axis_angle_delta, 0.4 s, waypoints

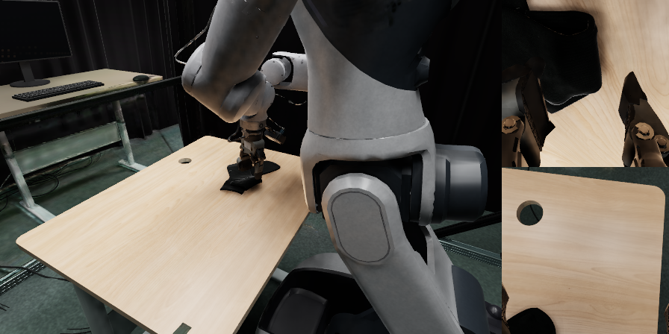R 459 -249 187, 80 10 -60, 13 -99 2, 121. L 248 -82 59, -1 1 -100, -91 41 1, 50. Camera -130 619 503, 42 -77 -47, -88 -48 1

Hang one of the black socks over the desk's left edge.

left position: 0.1 0.0 -3.4; rotation: -0.27 -0.50 -0.83 0.1; gripper: 4.6
